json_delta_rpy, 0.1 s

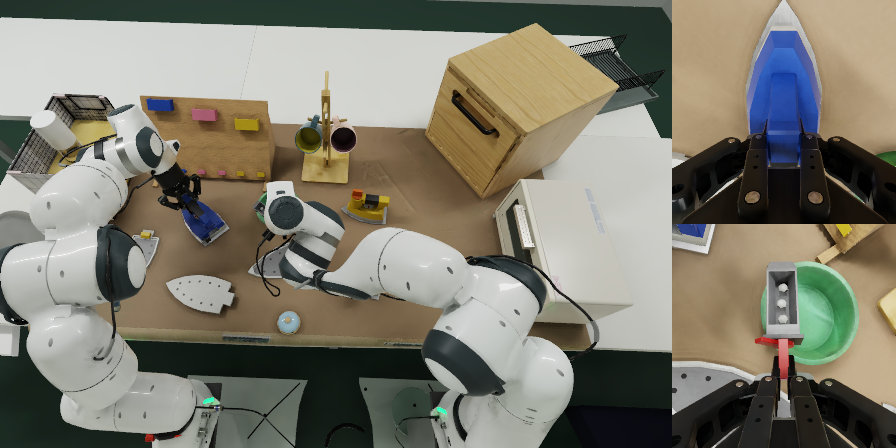R 483 148 109, 42 20 -88, 77 -60 23, 8. L 544 428 69, -23 -24 -94, 73 -68 0, 25. Camera -28 -24 1046, 48 1 -88, 3 -100 1

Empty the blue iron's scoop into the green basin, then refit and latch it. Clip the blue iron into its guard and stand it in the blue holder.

{"right": {"position": {"x": 14.1, "y": -13.9, "z": 4.8}, "rotation": {"roll": -5.2, "pitch": -1.0, "yaw": 2.1}, "grip": 0.00}, "left": {"grip": 0.00}}
